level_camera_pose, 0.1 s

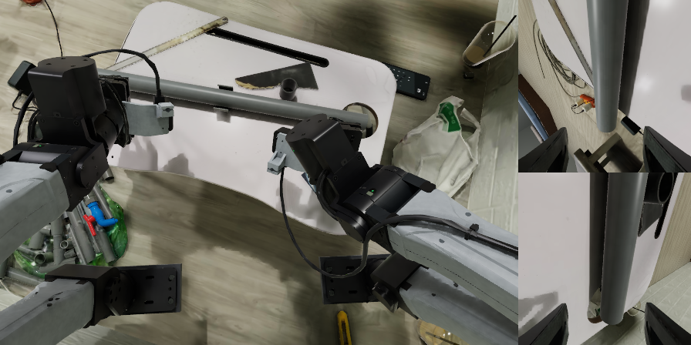R 139 505 184, 13 72 68, 5 -69 72, 58. L -240 486 253, -15 67 73, -12 72 -68, 57. Camera 569, 2 97 23, 100 -2 0
R535626296513572568505431572058 L440622313485567573488572432057

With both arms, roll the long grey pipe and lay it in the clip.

R533621296512569571510428569058 L439620312486567573488572432057
